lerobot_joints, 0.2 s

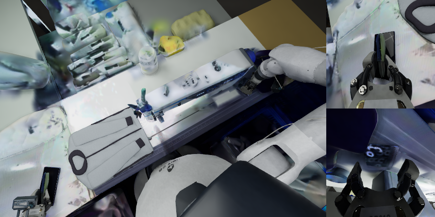R joints -107 45 51 -97 -171 33 -25, 267 -573 25, 1 1 -100, -47 88 0, 104. L joints 155 -45 -137 -102 65 -38 4, 287 548 43, 79 -19 -58, -44 -83 -33, 21. Camera 174 4 816, 24 -13 -96, -48 -88 0
{"right_j1.pos": -107.4, "right_j2.pos": 45.2, "right_j3.pos": 50.7, "right_j4.pos": -96.9, "right_j5.pos": -171.4, "right_j6.pos": 32.5, "right_j7.pos": -25.5, "right_grip.pos": 82, "left_j1.pos": 155.0, "left_j2.pos": -45.2, "left_j3.pos": -137.2, "left_j4.pos": -102.4, "left_j5.pos": 65.1, "left_j6.pos": -37.7, "left_j7.pos": 4.2, "left_grip.pos": 17}

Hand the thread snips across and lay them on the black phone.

{"right_j1.pos": -111.2, "right_j2.pos": 45.4, "right_j3.pos": 51.2, "right_j4.pos": -96.5, "right_j5.pos": -172.1, "right_j6.pos": 31.4, "right_j7.pos": -22.8, "right_grip.pos": 82, "left_j1.pos": 154.2, "left_j2.pos": -44.7, "left_j3.pos": -135.5, "left_j4.pos": -101.2, "left_j5.pos": 66.0, "left_j6.pos": -37.1, "left_j7.pos": 5.1, "left_grip.pos": 2}
